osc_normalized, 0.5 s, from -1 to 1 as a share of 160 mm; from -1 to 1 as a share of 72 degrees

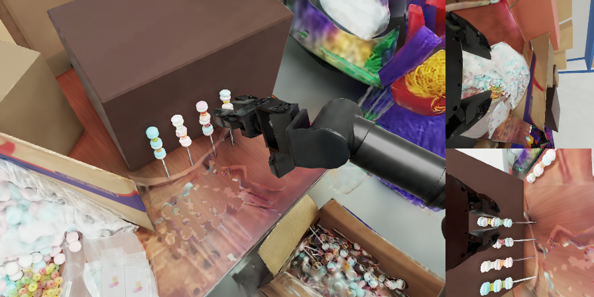R 596 -272 130, 74 16 -65, -21 98 0, 31. L 263 434 265, 75 -32 -58, -40 -92 0, 82. Camera 142 -48 853, 43 -21 -88, -36 -93 4

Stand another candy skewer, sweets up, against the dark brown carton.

[-0.075, -0.023, 0.003, 0.000, 0.000, 0.000, 0.01, 0.000, 0.000, 0.000, 0.000, 0.000, 0.000, -1.00]
